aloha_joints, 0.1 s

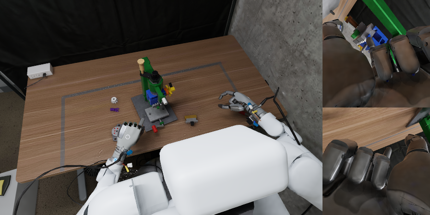R joints -104 -41 24 -111 -1 18 4, 404 -334 123, 35 68 -64, -88 48 3, 33, tips -64 -141 233, -60 -184 233, -30 -144 134, -9 -147 131, 10 -154 122. L joints 81 49 24 -112 83 11 49, 395 87 133, 79 -37 -49, 45 -20 87, 51, tips -66 137 225, -65 200 227, -30 153 127, -9 155 124, 10 161 115. Camera -82 119 993, 52 -14 -84, -27 -96 0
[1.420, 0.852, 0.424, -1.950, 1.450, 0.190, 0.848, 0.54, -0.066, 0.137, 0.225, -0.065, 0.200, 0.227, -0.030, 0.153, 0.127, -0.009, 0.155, 0.124, 0.010, 0.161, 0.115, -1.813, -0.717, 0.427, -1.933, -0.016, 0.314, 0.067, 0.35, -0.064, -0.141, 0.233, -0.060, -0.184, 0.233, -0.030, -0.144, 0.134, -0.009, -0.147, 0.131, 0.010, -0.154, 0.122]

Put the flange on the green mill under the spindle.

[1.474, 0.765, 0.412, -1.903, 1.259, 0.176, 0.920, 0.71, -0.068, 0.133, 0.225, -0.067, 0.205, 0.227, -0.030, 0.153, 0.127, -0.009, 0.155, 0.124, 0.010, 0.161, 0.115, -1.915, -0.649, 0.529, -1.924, -0.030, 0.303, 0.023, 0.37, -0.064, -0.141, 0.233, -0.060, -0.184, 0.233, -0.030, -0.144, 0.134, -0.009, -0.147, 0.131, 0.010, -0.154, 0.122]
